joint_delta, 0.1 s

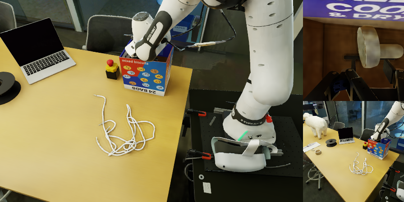R joints -18 26 -14 -127 -2 156 -113, 468 -318 67, -2 -14 -99, -100 10 0, 51. Camera 339 521 839, 7 -62 -78, -99 -11 0

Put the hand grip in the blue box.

R501496499497499500501499
